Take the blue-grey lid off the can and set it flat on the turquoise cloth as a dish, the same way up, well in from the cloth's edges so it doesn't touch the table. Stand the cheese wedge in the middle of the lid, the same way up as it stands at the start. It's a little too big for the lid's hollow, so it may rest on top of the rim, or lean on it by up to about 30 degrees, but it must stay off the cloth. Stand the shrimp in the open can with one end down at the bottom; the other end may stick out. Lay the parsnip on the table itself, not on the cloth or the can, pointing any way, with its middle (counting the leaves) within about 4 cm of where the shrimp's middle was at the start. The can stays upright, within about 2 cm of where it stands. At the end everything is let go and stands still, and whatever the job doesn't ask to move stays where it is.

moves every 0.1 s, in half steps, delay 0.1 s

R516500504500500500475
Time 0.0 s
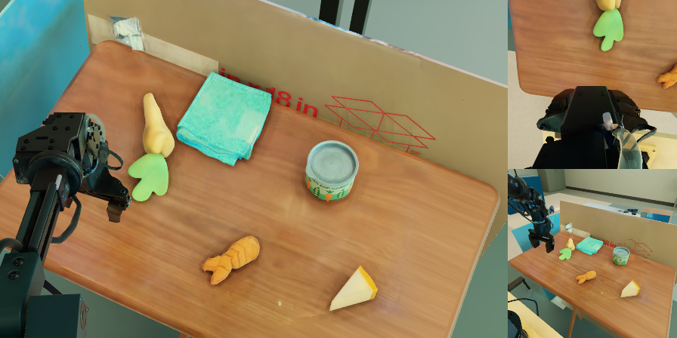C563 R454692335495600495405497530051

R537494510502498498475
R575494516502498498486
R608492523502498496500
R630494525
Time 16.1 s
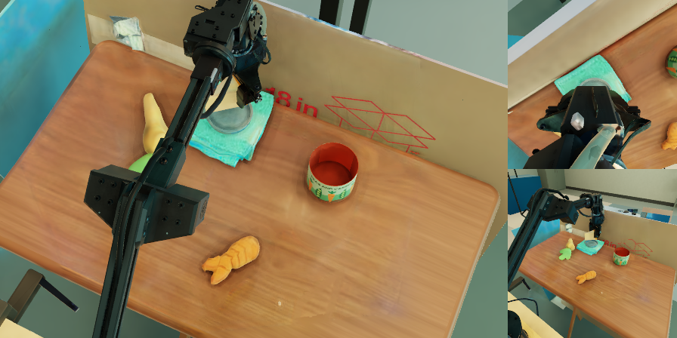C563 R497700380499600499444500583034

R508492497
R508492497
R510490499
R512490499
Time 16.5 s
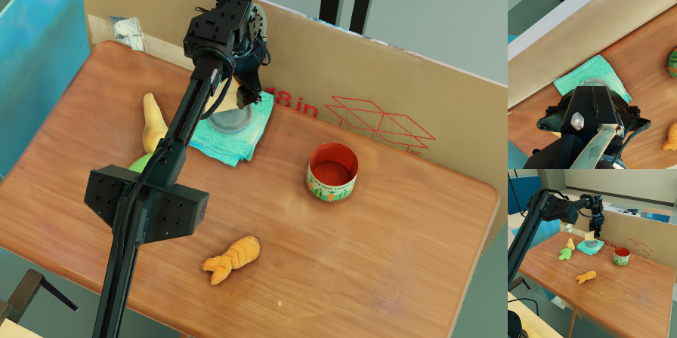C563 R497700380499600499444500583034

R506492499
R506494499
hold
hold
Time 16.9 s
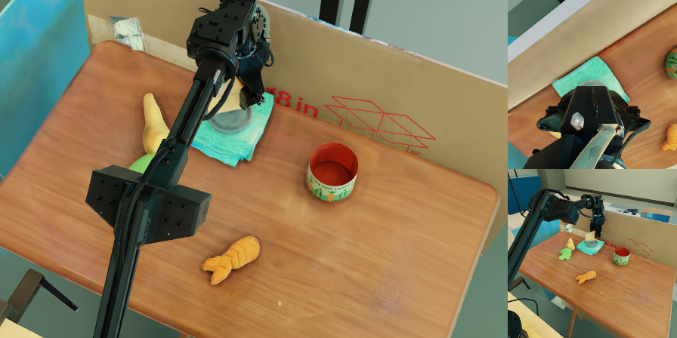C563 R498700379499600499445500583034

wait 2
R500504498
R500512498
R502516498498500500490
R502520496
R503522494
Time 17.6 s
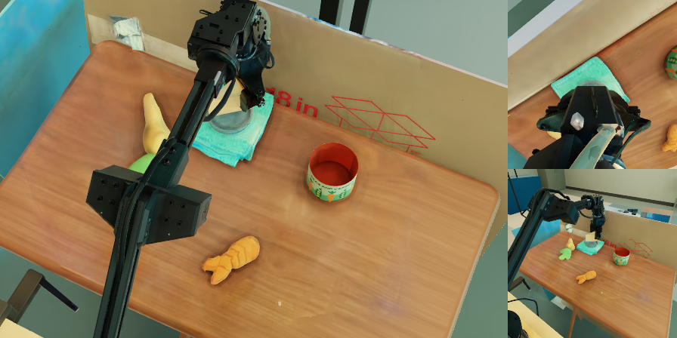C563 R498702379499600499445501584034

R503520494
R504512498498500500518
R500508498498500500518
R500506498500500500515
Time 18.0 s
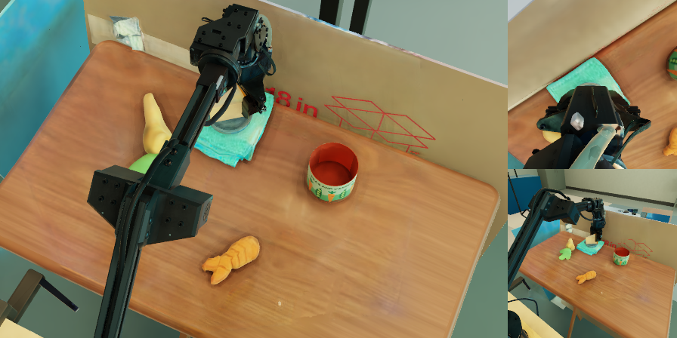C563 R499704378499600498445501584049

R500504500
R500504500
R500504500
R498504500
hold
R500504500
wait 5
R500486500
R500468502
R498452502502500498500
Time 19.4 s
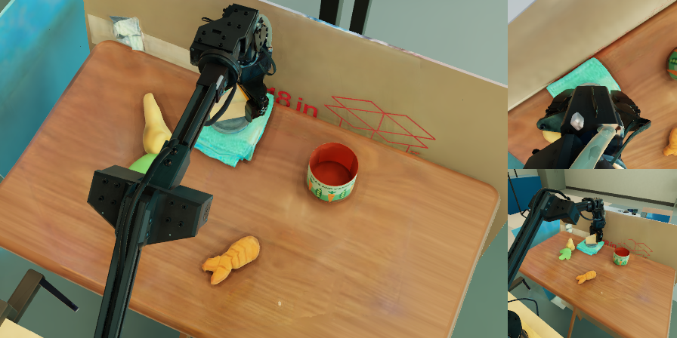C563 R498703378499600497445502584050

R499434506504498496500
R499442490
R502452476506498497500
R501472448
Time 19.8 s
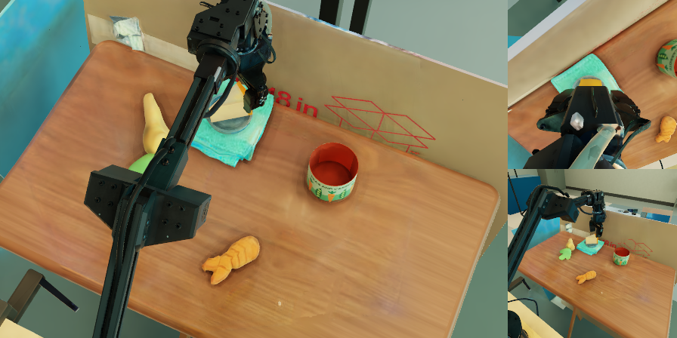C563 R498695376499600498446501584050

R503490428
R507494406
R509496394
R508500382
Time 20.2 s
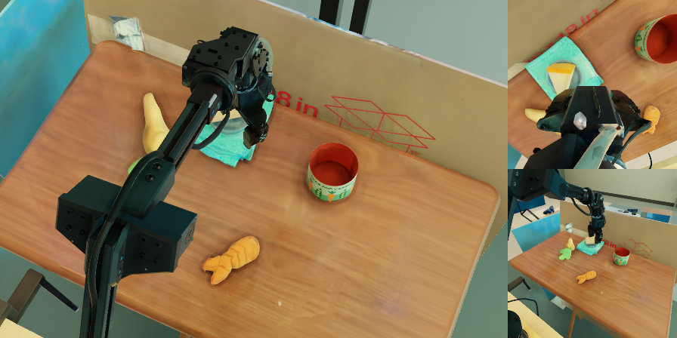C563 R499697359499600498446501584050

R506504376
R508504380
R507504388
R506512418502502500500
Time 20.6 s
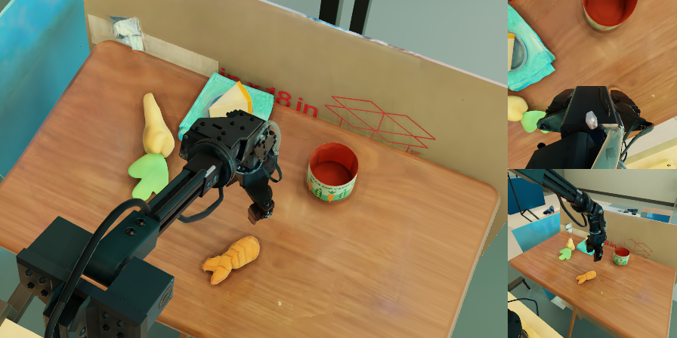C563 R500701333500600498446501584050

R504524442
R499524470
R499516490500500500500
R500506500
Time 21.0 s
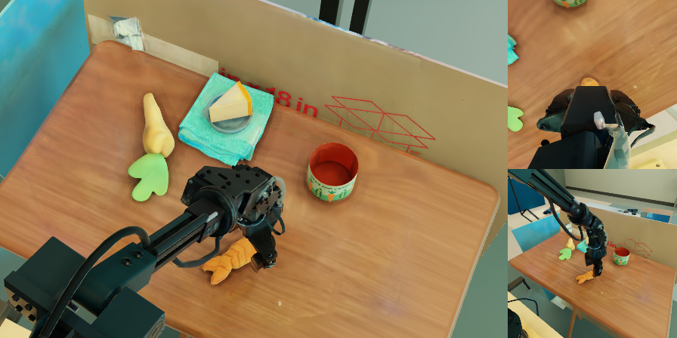C563 R501705327500600498447501585050

hold
hold
hold
R496512500
R496524502500502502500
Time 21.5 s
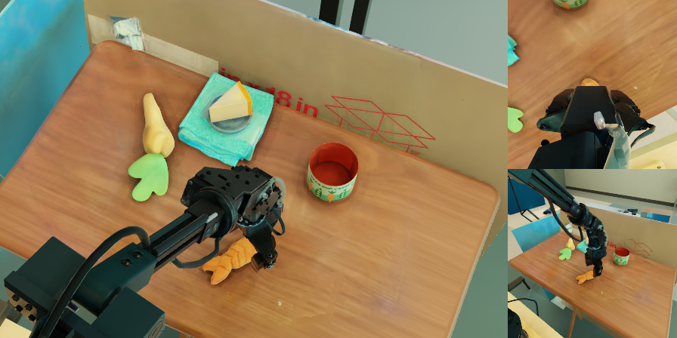C563 R501705327500600499447501585050

R496532502
R496534500
R496526500
R496520500
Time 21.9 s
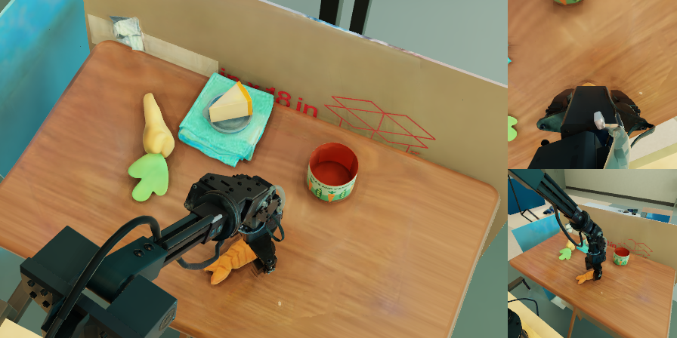C563 R501712327500600499447501585050

R498510500500500502460
R498506500500500502460
R498502502500500500464
R498502502500500500476
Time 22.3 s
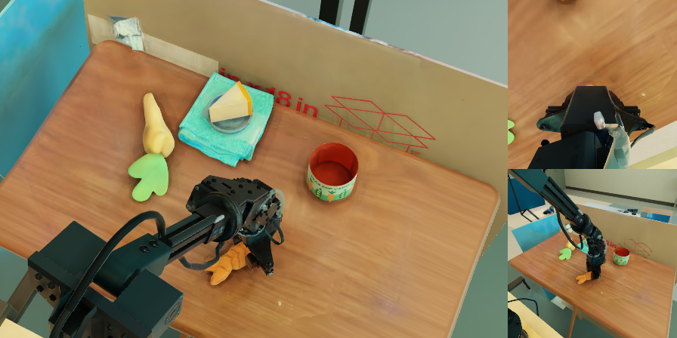C563 R500712327499600499447501585025

R498502502500500500476
R498502500500498500476
R506486503
R510470505500502496490
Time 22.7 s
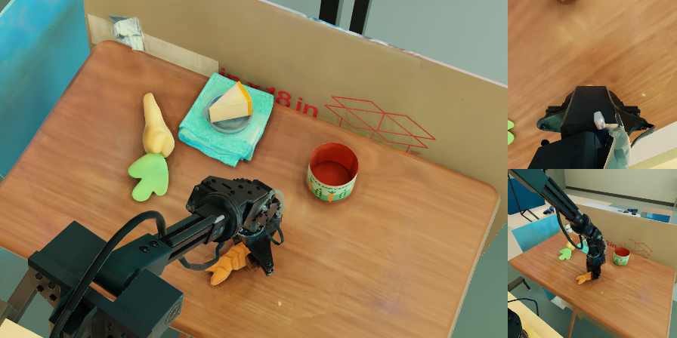C563 R500712327498600498447501585025

R517450512503506486490
R524434521508510477490
R537432534512518461490
R546438543513522449490
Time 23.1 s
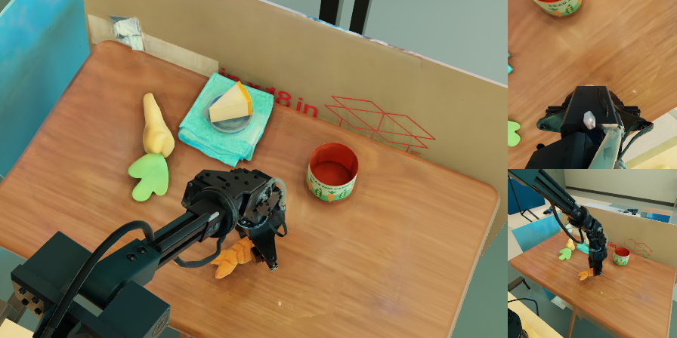C563 R506703329517598498460509591025

R546442547514522445490
R543444549513522447490
R543442549514522445490
R543444549512524443490
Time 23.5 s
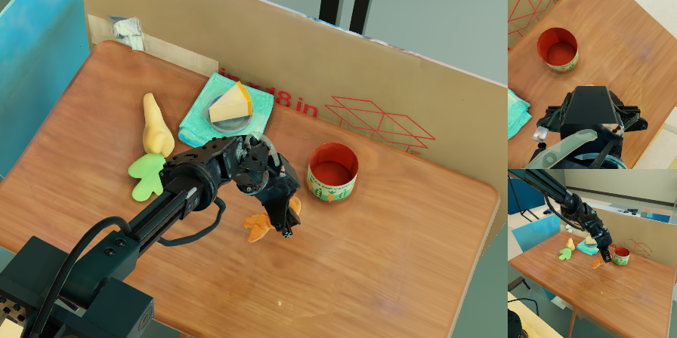C563 R515693336551586500480512597025

R546448547510528445490
R545452549510528443490
R548454547510528443490
R546456547510528443490
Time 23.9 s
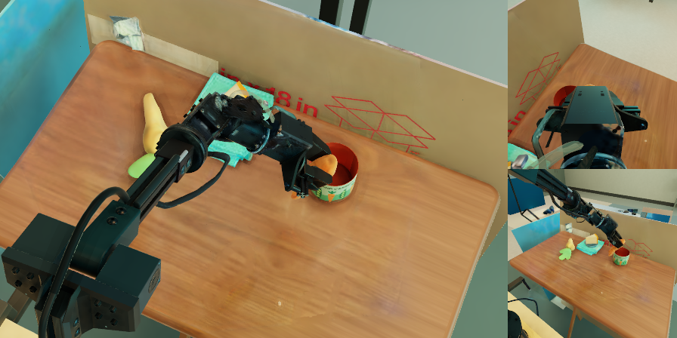C563 R527681345584553488510507599025

R538482540509522455490
R527508533506514464490
R514520518500508480490
R503526508
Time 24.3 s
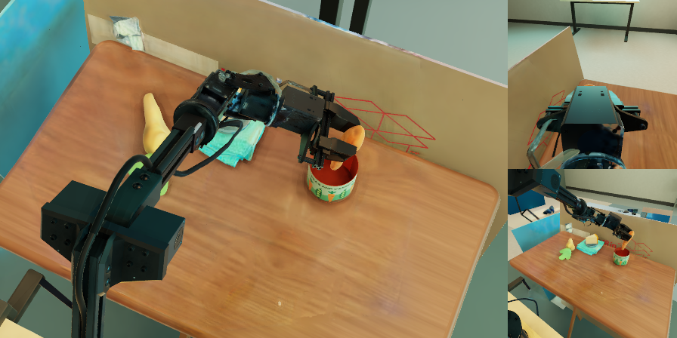C563 R531683350591536480521502598025

R500508504
R497498506
R498492504
R497492506
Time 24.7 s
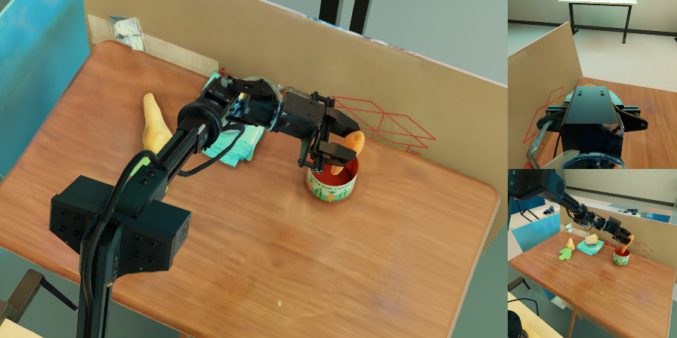C563 R531684350591536480521502598025

R500492504
R500492504
R500496502
R500496502
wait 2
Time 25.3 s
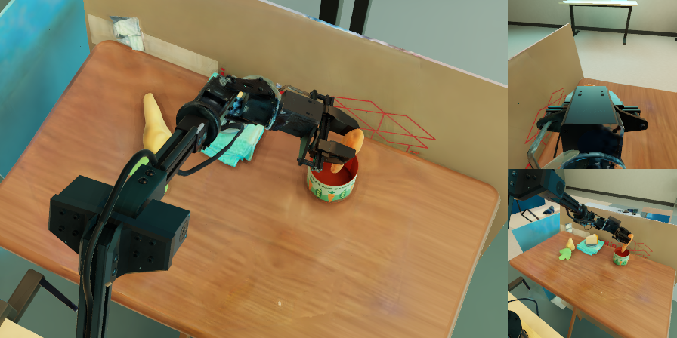C563 R531683350592535480521501598025

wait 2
R498512502500498502490
R494526501498496504490
R496542502496496504490
R496552502
R496556498
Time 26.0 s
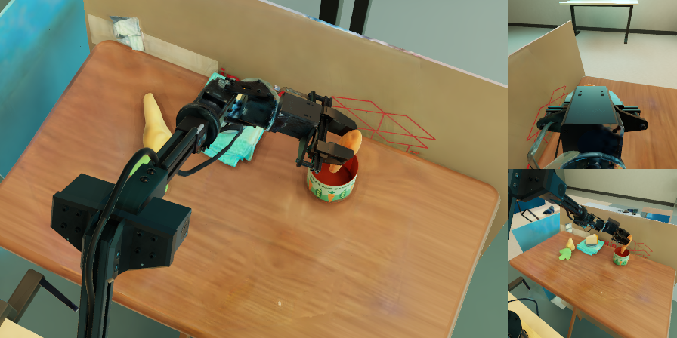C563 R531688351592535481520500598025

R498550498
R500536502498498502490
R500526504500498502490
R500514504502498500514
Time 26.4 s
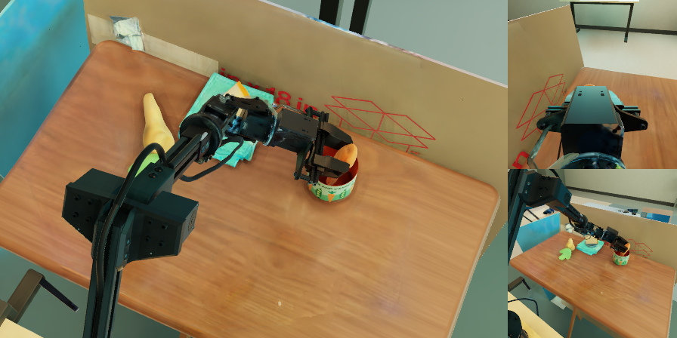C563 R531695351592535481520501598025

R500510502500498500514
R500506500500498502511
R498504502
R498506500
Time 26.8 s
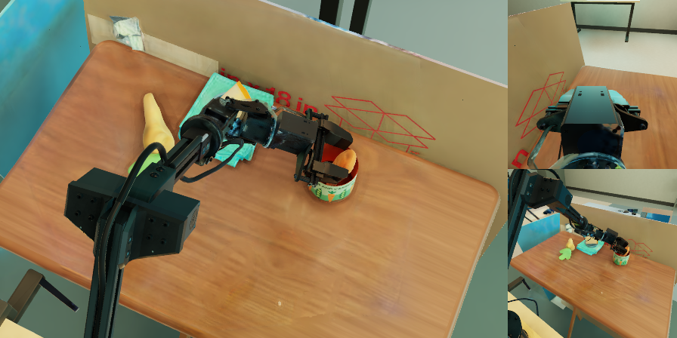C563 R531696351592535482519500598037

R500504500
hold
hold
R484490498498502502500
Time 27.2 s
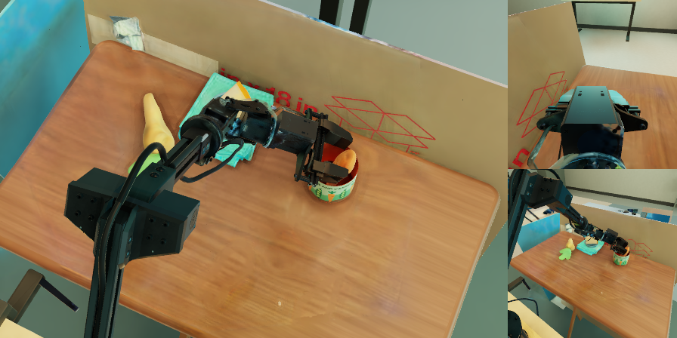C563 R531696351592536482519500598037

R472478499
R457464504493492505500
R451444509489482509500
R442452518482466518500
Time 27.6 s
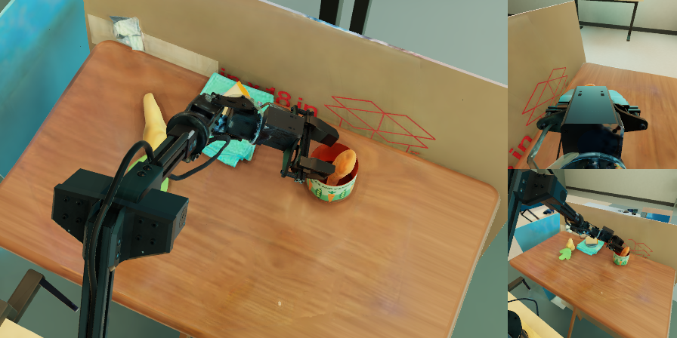C563 R524691352591538485514507599037

R435470526475452528500
R433486525473448529500
R433490525473448527500
R435492526471448527500
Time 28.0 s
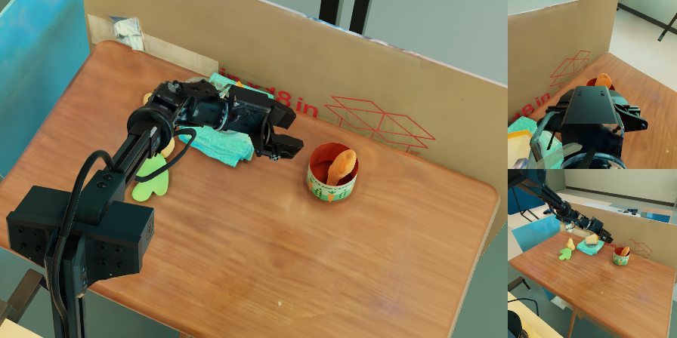C563 R510689359581559509469529591037

R435492526471448529500
R435494526473450529500
R439494526475450528500
R441492524475452526500
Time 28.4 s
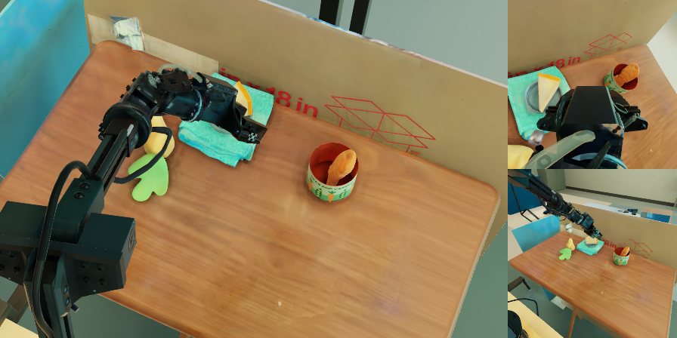C563 R498692363562577518435537566037

R443488526477454526500
R441488528477452526500
R441492526475452526500
R437498526471450527500
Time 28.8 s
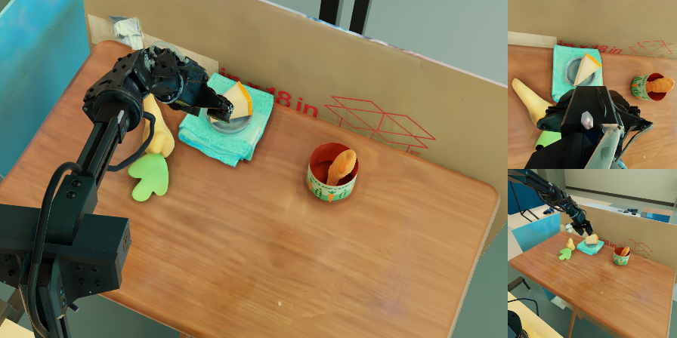C563 R484690369534592521408528527037

R437502528471450529500
R437510526469450529500
R437518526467448529500
R446536521471456525500
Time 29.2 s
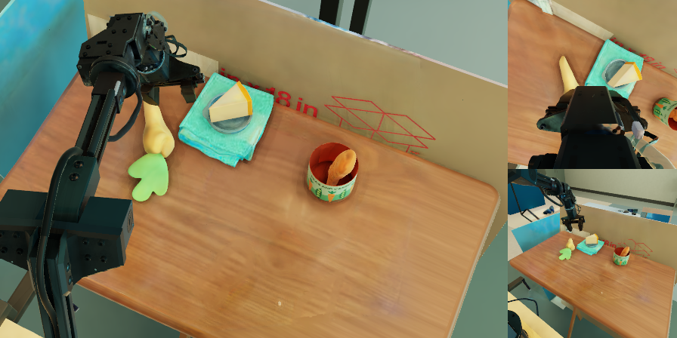C563 R472692374509599507401509486037

R458554516478468520500
R477548506485484513500
R492534501493496505500
R498514498
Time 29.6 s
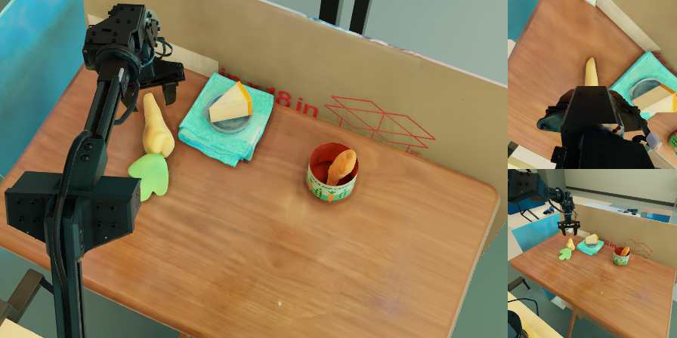C563 R467700375501600499403501476037

hold
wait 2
R502510498
R507522495498502498500
R505538492
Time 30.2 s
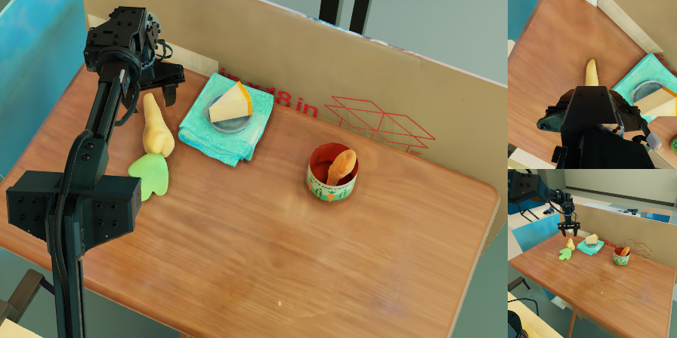C563 R467702376501600500403501475037

R503546494
R501544494
R500536496
R501528494
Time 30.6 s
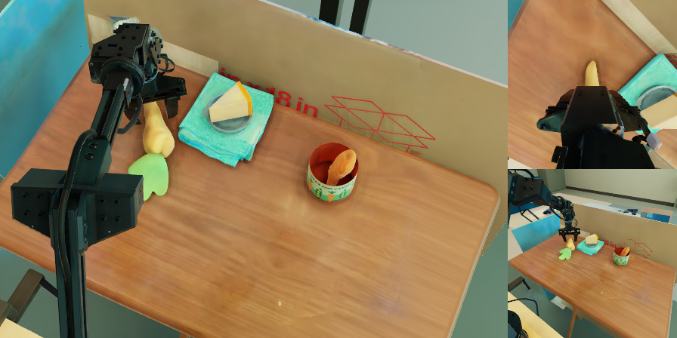C563 R467709376501600500403501475037

R503520494
R502512496498502500463
R500508498498500500463
R500506496498500500478
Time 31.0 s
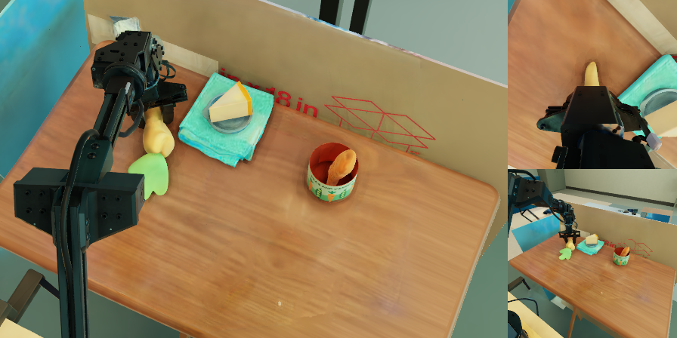C563 R467711375501600499403501475018

R502504496498502500483
R502504498498500500483
R502504498498500500483
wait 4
R500486502502500498490
R497472506
R500458502
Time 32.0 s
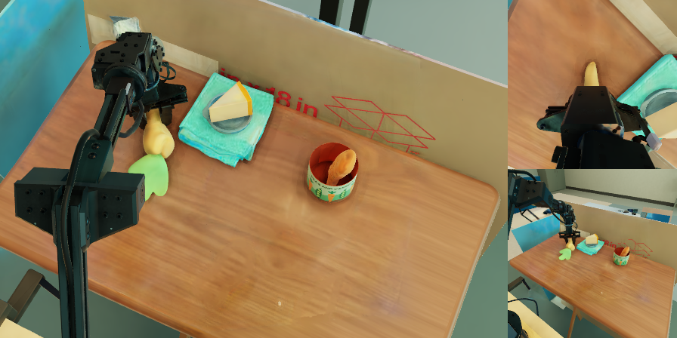C563 R467711374501600496403500475018

R504450496
R523452472506500499490
R542460444508498501490
R561468418
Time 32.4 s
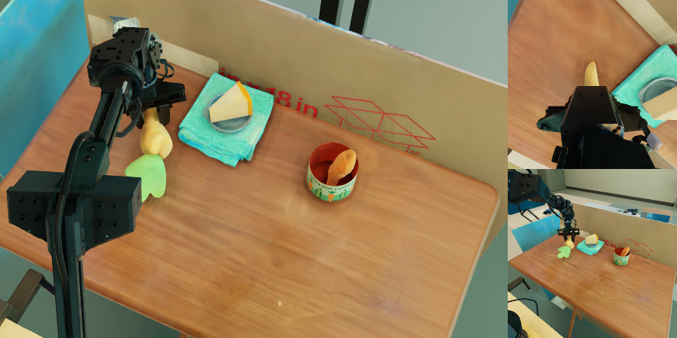C563 R469705369501600497404500473018

R576474403
R576474399
R574474403
R567478408
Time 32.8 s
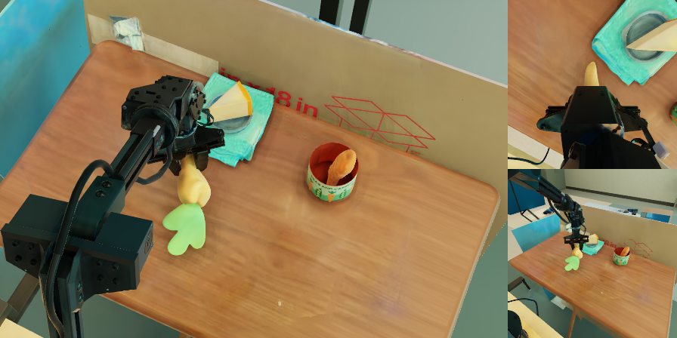C563 R485703347501600497404500473018

R563480416506504499490
R549498433
R535512453504504500490
R517516476
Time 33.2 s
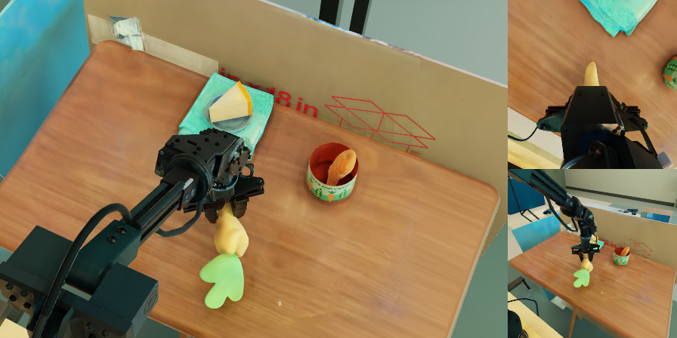C563 R493704335501600498404500474017

R505512492502504500490
R500506500
hold
hold
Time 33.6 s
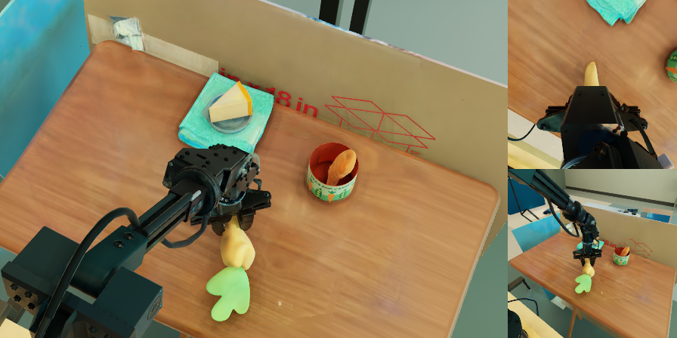C563 R494705334501600499403501475017

hold
R499506510
R500514518502502498490
R499520510
R498520502
R498514498498498500490
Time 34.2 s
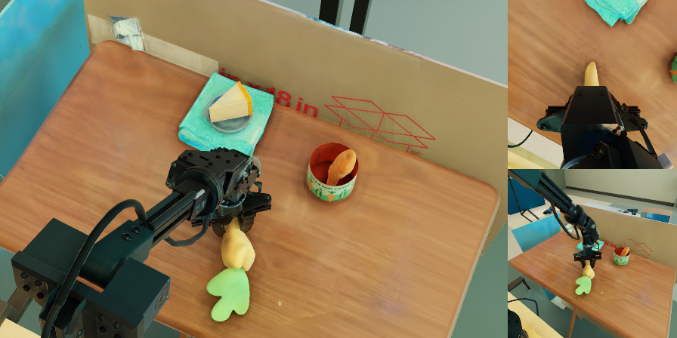C563 R495709335501600500403501476017

R496514496
R496508498498500500529
R498504500500500500529
R498502500500500500522
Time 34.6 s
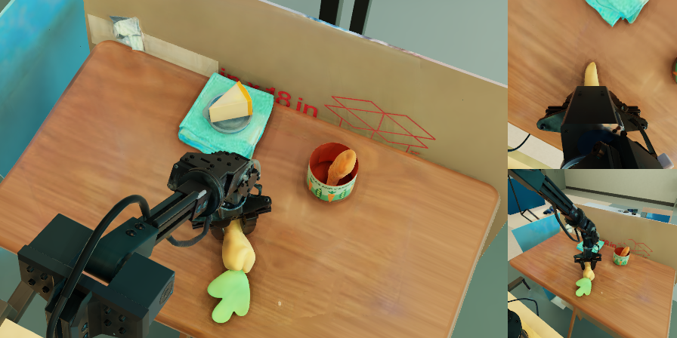C563 R494711335501600499403501476041

R498500500498498498505
hold
hold
hold
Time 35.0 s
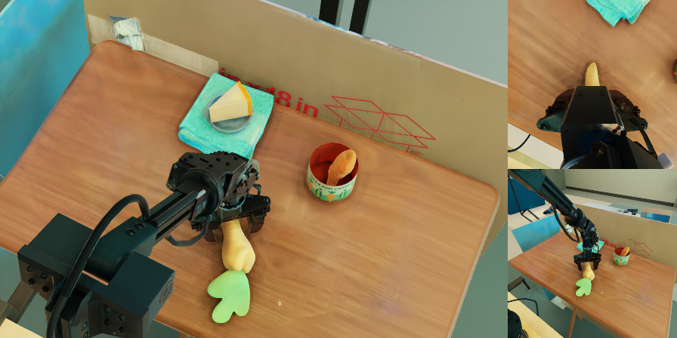C563 R494711335501600499403501475045

hold
hold
R500482500
R504462502502500500500
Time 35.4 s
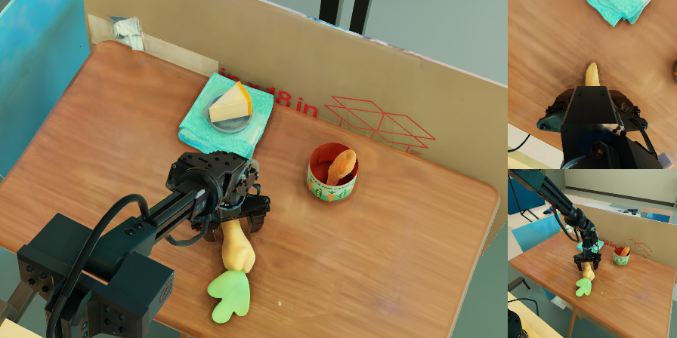C563 R494711334501600497403500475045

R505432507
R507406509506500497500
R509380511509502495500
R505366507506502497500
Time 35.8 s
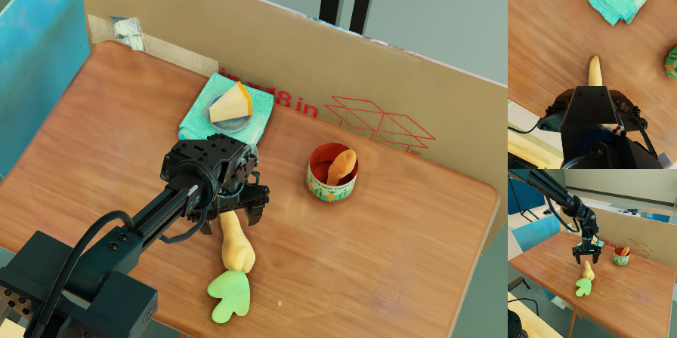C563 R493693334499600495403498475045

R506380505506500497500
R508398505509500495500
R506432501506500497500
R504454502
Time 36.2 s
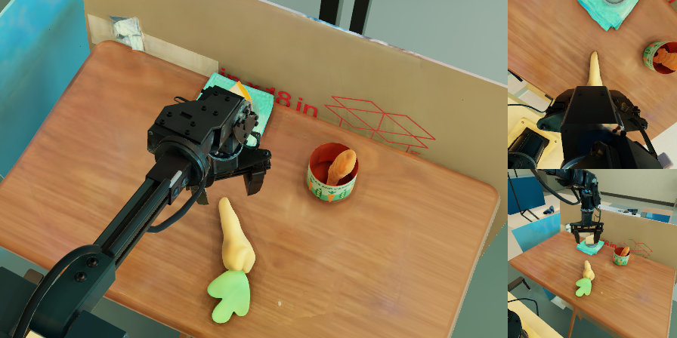C563 R494678335501600498403500475045

R504472500
R504482500
R502488500
R504488500
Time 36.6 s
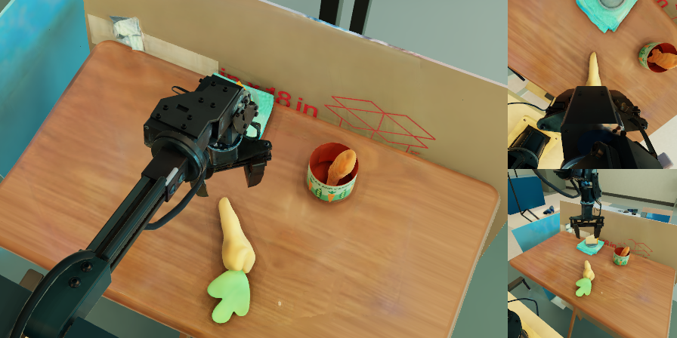C563 R494676335501600498403500475045

R502488500
R502488500
R502492500
R502494498
hold
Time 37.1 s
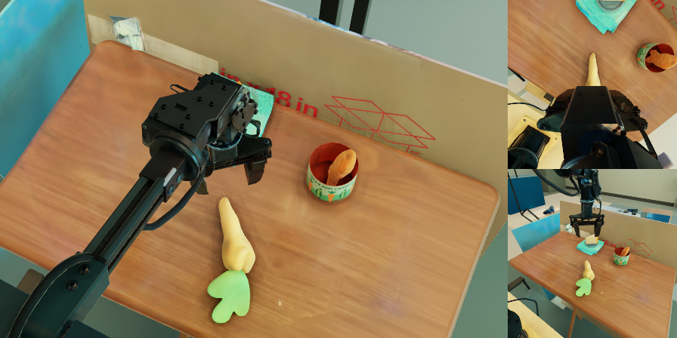C563 R494674335501600499403501475045

hold
hold
hold
hold
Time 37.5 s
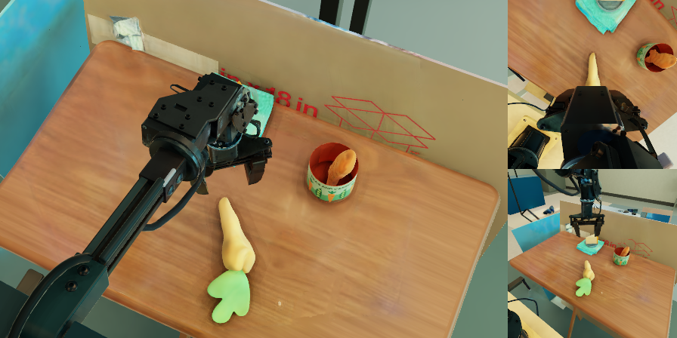C563 R494674335501600499403501476045

hold
hold
hold
hold
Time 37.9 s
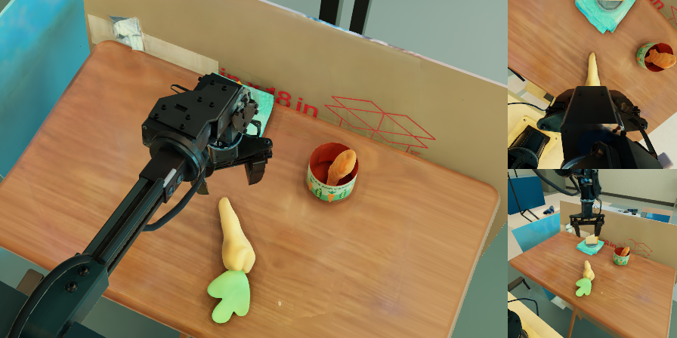C563 R494674335501600499403501476045

hold
hold
hold
hold
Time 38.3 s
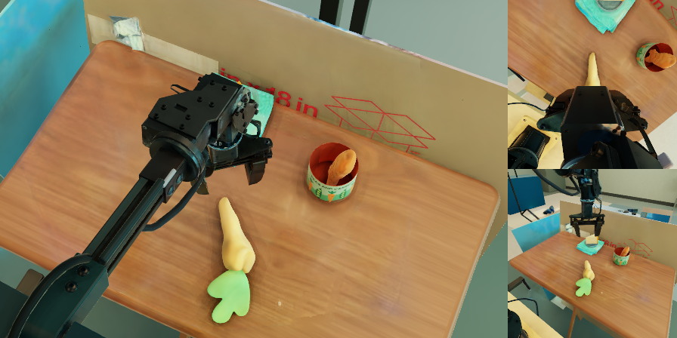C563 R494674335501600499403501476045

done
